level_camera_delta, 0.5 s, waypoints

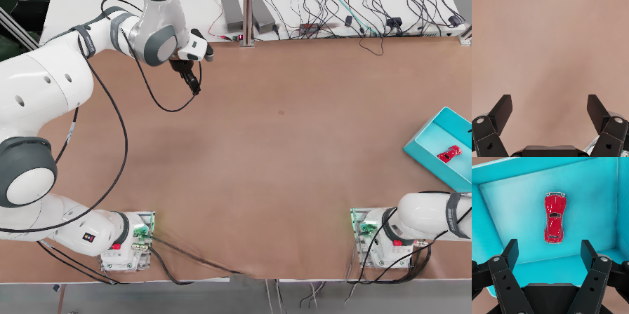R 917 869 381, 0 100 1, 52 1 -85, 75. L -189 734 548, 0 100 0, 53 0 -85, 87. Camera 1030, -2 94 34, 100 3 0

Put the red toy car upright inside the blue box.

R497489492498502501501 L500500500500500500501
